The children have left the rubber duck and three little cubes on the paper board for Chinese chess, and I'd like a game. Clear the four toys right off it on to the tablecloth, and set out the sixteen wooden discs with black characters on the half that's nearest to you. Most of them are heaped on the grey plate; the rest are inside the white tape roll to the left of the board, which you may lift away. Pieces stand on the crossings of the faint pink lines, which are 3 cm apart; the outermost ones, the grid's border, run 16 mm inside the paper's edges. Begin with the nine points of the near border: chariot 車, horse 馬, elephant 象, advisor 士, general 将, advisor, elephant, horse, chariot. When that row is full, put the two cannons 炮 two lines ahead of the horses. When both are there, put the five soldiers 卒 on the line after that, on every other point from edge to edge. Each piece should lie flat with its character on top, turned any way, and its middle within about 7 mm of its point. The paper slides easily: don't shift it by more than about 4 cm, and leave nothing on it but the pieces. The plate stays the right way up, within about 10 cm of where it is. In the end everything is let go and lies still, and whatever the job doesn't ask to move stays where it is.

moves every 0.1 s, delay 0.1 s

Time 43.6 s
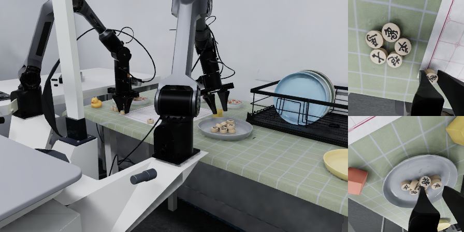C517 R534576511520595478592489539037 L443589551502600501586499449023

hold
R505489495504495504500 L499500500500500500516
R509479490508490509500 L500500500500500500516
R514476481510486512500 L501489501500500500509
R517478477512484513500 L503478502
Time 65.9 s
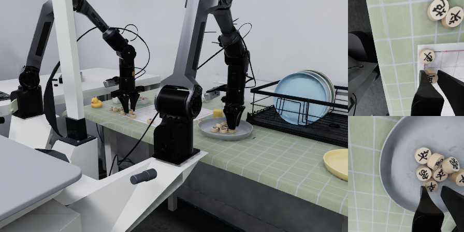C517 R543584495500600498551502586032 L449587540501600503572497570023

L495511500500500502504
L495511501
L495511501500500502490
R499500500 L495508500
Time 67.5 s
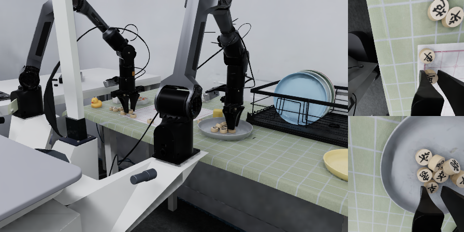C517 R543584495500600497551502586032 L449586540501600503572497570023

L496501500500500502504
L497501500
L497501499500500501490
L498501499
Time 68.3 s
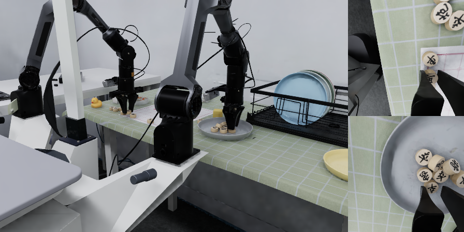C517 R543584495500600497551502586032 L447587540499600503572499569023

L503499501500500499504
L503494501
L503488501500499499490
L502489500
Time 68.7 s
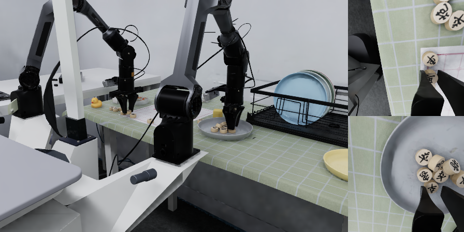C517 R543584495500600497551502586032 L447587540498600503572499569023

L503490500500500499504
L504492501
L504493501501500498490
L504494501
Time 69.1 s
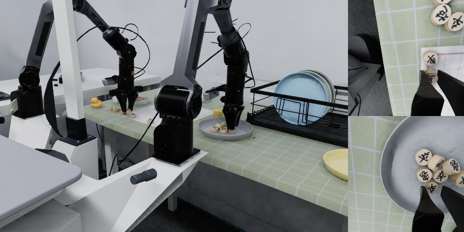C517 R543584495500600497551502586032 L447586540497600502572500569023

L504494501501500498504
L503495501
L502497501500499499490
L501498501
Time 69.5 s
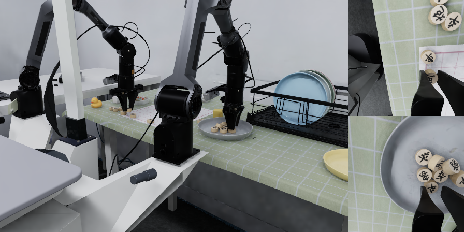C517 R543584495500600497551502586032 L448585540499600503572499569023

L500499500500500500504
hold
L500500500500500500490
hold
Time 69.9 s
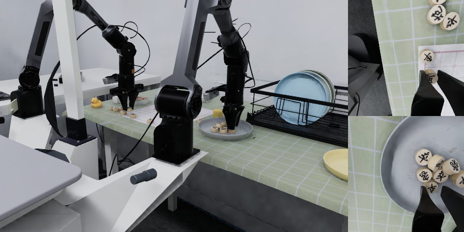C517 R543584495500600497551502586032 L448584540499600503572498569023

L500501500500500500504
L500505502500499500500
L500510505500499500490
L500510505
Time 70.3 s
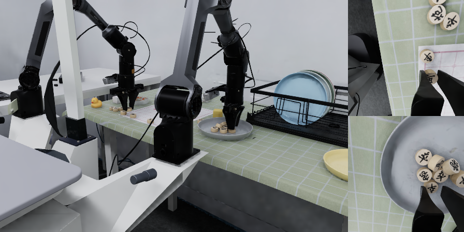C517 R543584495500600497551502586032 L448584540499600503572499569023

L499513503500499500504
L499514500
L498515499500500501490
L495516497
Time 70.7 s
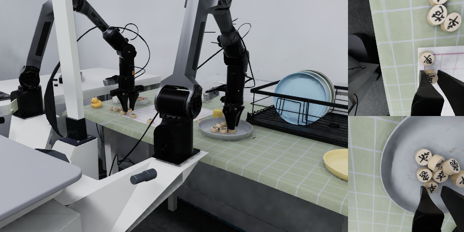C517 R543584495500600497551502586032 L448586541499600503572498570023

L495515497499501502504
L498510499500501500500
L502505500500501499490
L501504500
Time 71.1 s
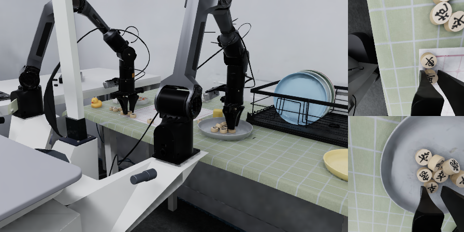C517 R543584495500600497551502586032 L448588541499600503571498570023

L500505499500501500504
L500505500
L500505500500501500490
L500505500
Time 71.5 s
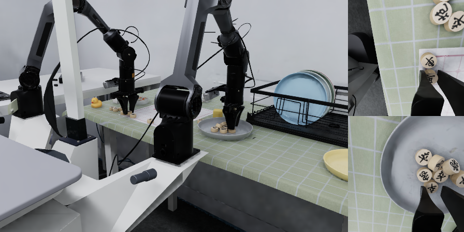C517 R543584495500600497551502586032 L448588541499600503571498570023

L500505500500501500504
L499504500
L499503499500501501490
L498502499
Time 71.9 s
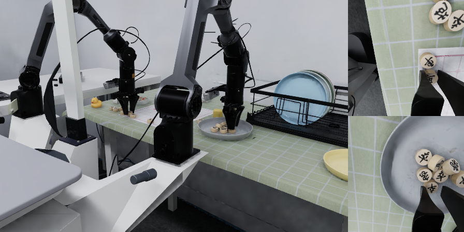C517 R543584495500600497551502586032 L448589541500600504571498570023

L498502499500500501504
hold
L500500499500500500490
hold
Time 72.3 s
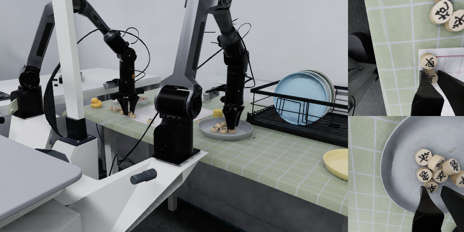C517 R543584495500600497551502586032 L448589541499600503571498570023

R500508498 L499500499500501500504
R500516497499500501500
R500516498 L500500500500500500490
R500514499
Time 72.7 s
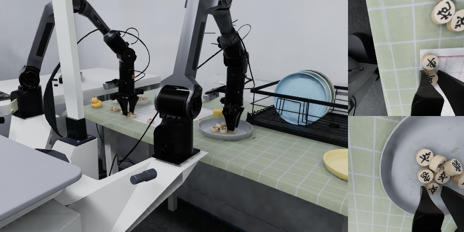C517 R543585495500600498551502586032 L448589541499600503571499570023

R499508499 L501499501500500500504
R499504500500499500500
R499503500500499500485 L501500501500500499516
R499503500500499500485 L502500501500500499516
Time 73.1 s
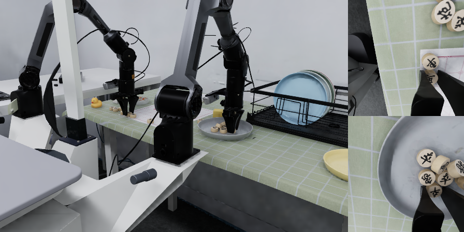C517 R543587495500600498551502586028 L448589541499600503571499570026

R499503500500499500492 L501500501500500500509
R499503500500500501493
R500502500500500501494
R500502500500499500494
R501488503 L503488501501500499500
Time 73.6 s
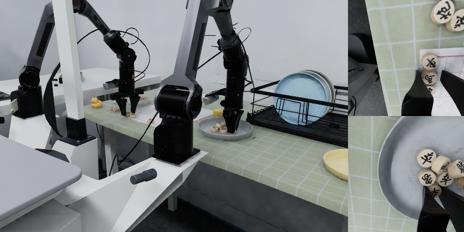C517 R542587495500600498551502586023 L448589541499600503572498570038

R503473506502500499490 L505476502501500498500
R514478502502503499490 L492474510500499499500
R522489496500505500504 L479476518499498501500
R519497494500505500500 L480485515
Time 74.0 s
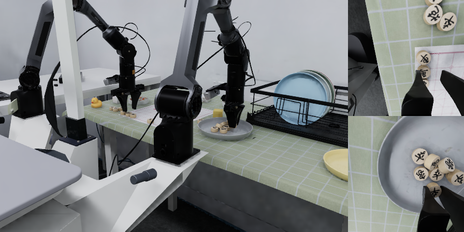C517 R543583496501600499551500586023 L449585542501600504572496569038

R510505493499503500500 L476490518499498502495
R502511494 L472492521499499502495
R500512494 L473493520
R499512494 L472495523499499501500
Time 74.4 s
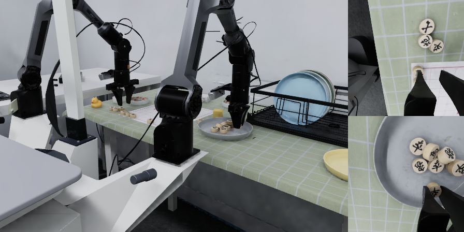C517 R547583494501600499554500584023 L442581550500600504570497571034

R499510494499501501500 L473498525
R499509495 L475498523500499500500
R500506496 L478502519499499500500
R500504497 L482505515
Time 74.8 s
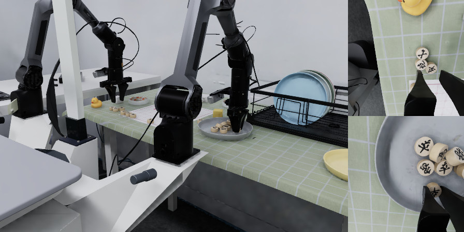C517 R546586493501600499554501584023 L434581559499600504570497572034

R501503498 L484506512499498500500
R501503498 L486507509
R501503498 L491506504
R501502498 L494508499
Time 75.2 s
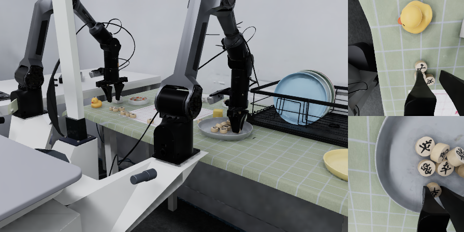C517 R546586493501600499554501584023 L429582564499600504569497572033

R501502498 L496509495
R501501498 L496510494498500501500
L496509494
L497509493
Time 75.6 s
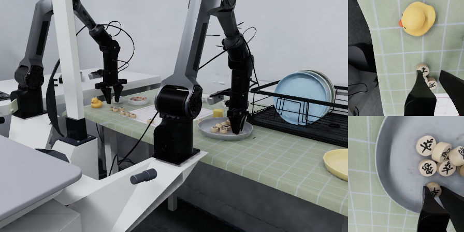C517 R546587493500600498554501584023 L428584564499600504569498572033

L497510493
L497509494
L497506495
L498504495
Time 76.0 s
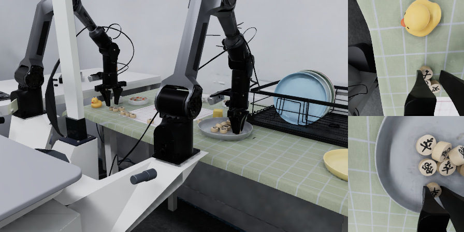C517 R546587493500600498554501584023 L428586563499600504569498572033

L498503496
L498503496
L498502496
L498502496
L498502496
L499501497
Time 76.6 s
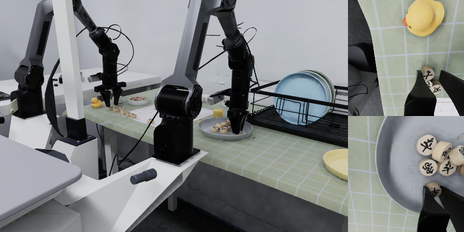C517 R546587493500600498554501584023 L427587563499600503569499572033

hold
hold
hold
L500506500
L501512500
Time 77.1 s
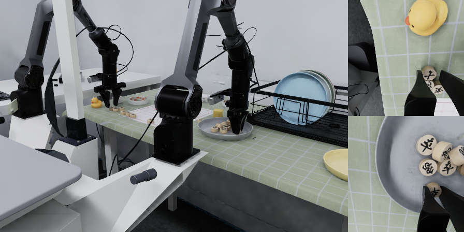C517 R546587493500600498554501584023 L427587562499600502569499573033

L501512500
L500509499
L500504500
L501502500
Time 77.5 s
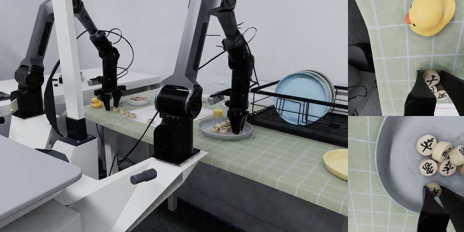C517 R546587493500600498554501584023 L427591562499600502569499573033

R500500500499500500516 L501501500500500500483
R500500500499500500516 L501501500500500500483
R500500501500500500509 L501500500500500500492
R501499502 L501500500500500500493
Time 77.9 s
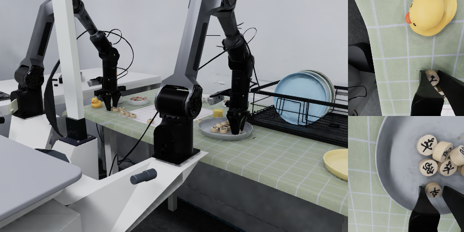C517 R546587492500600498554502584038 L427591562499600502569499573023

R501499502 L500500500500500500493
L500500500500500500493
R502485503 L502486502501500499490
R504470504 L503472503
R501471504501506499500 L513468494501502499504
R497477503501513499500 L522468484501503499500
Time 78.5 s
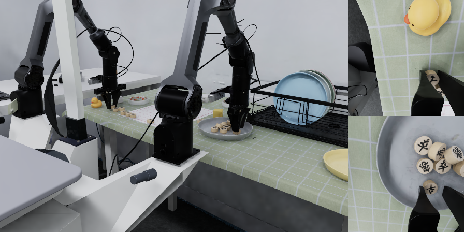C517 R547583493500600498555502584038 L428588562499600503569499572023

R497487502501513500500 L519478484501502499490
R494491499500513500493 L521484481501502499490
R492493498499512501493 L524486478501502499504
R491493497499513501500 L526486477
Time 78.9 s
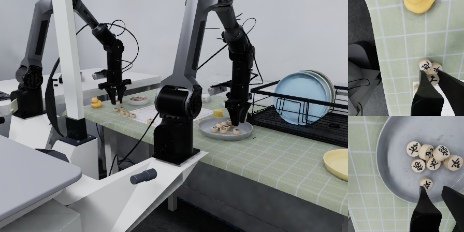C517 R546580494500600499567501575033 L435583556500600503572498569023

R491494496499513501500 L528489475500502500490
R491494496500513500500 L528492474
R491494497500514500500 L529494472500502501504
R493495498500509500500 L518497481
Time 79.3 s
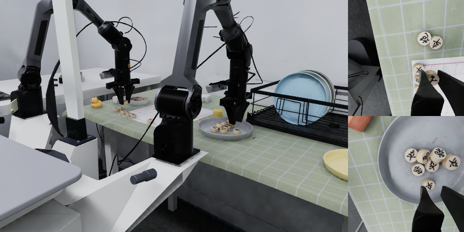C517 R544579494499600499577502563032 L445580547501600503574497567023

R493495500500510499500 L518499480500501501490
R492495501501512499500 L522499478500502501490
R492495501501513499500 L524499477500502501504
R491496501501515499500 L527501475500503501500
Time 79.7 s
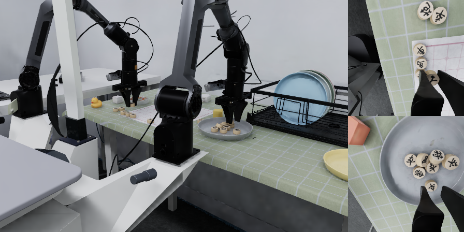C517 R543578494499600499584502554032 L451581540500600503575498566023

R491496500501516500500 L525503475500502501490
R493496500501513500500 L519502482
R492496500501515500500 L507506491501500501504
R491497500501517500500 L497511497
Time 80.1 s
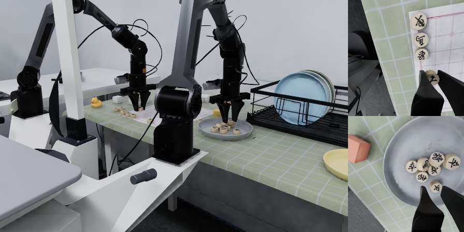C517 R540578495498600499593503538032 L460582531500600502578499563023

R491498500501520500500 L495512500501500500490
R491498500501521499500 L495512501
R494503499501514499500 L497510502501500500504
R497506498501507499500 L498508502
